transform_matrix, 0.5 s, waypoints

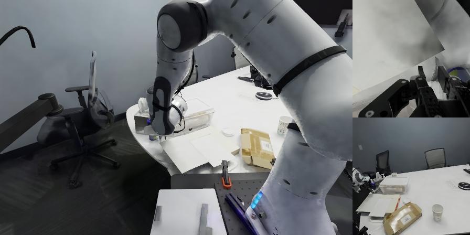R 528 327 70, 31 -6 -95, 17 99 -1, 26. Camera -267 304 670, 86 -5 -51, -6 -100 0
matrix: -0.937 0.169 0.307 0.528 0.158 0.986 -0.061 0.327 -0.313 -0.008 -0.950 0.070; gripper: 0.026

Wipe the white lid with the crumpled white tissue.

matrix: -0.937 0.168 0.308 0.528 0.157 0.986 -0.060 0.328 -0.313 -0.008 -0.950 0.071; gripper: 0.046
